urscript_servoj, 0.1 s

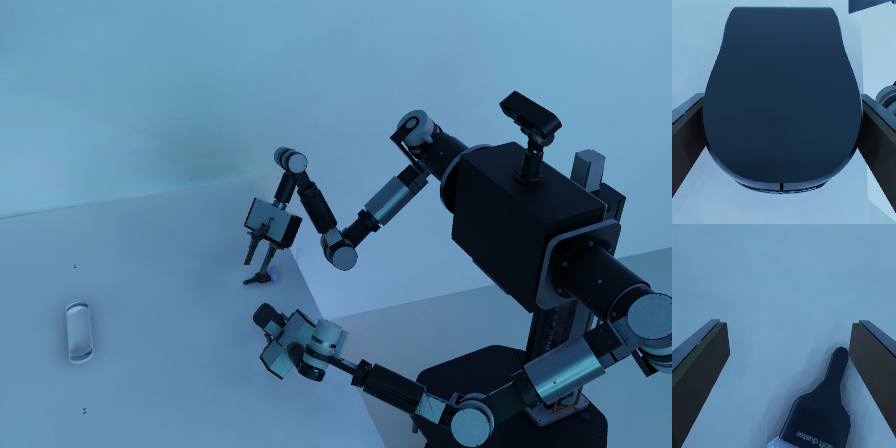R joints 142 -90 -73 -106 10 128 -29, 627 -367 84, 53 25 -81, 41 -91 -1, 51. L joints -144 -104 143 -55 -88 53 17, 658 -140 62, -8 -92 -37, -77 -18 61, 56. Torso joints 430. Base. Camera 1088 1098 1255, -35 -75 -56, -90 43 0
servoj([2.4821, -1.5742, -1.2726, -1.8544, 0.1809, 2.2284, -0.5134]) # right
rq_move(80) # right
servoj([-2.5203, -1.8138, 2.4993, -0.9530, -1.5413, 0.9222, 0.3043]) # left
rq_move(62) # left
set_torso([0.430])
set_base([0.000, 0.000, 0.0000])

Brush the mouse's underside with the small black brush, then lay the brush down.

servoj([2.4776, -1.5742, -1.2811, -1.8605, 0.1509, 2.2319, -0.4862]) # right
rq_move(79) # right
servoj([-2.5272, -1.8197, 2.5061, -0.9413, -1.5246, 0.9286, 0.3724]) # left
rq_move(83) # left
set_base([0.000, 0.000, 0.0001])
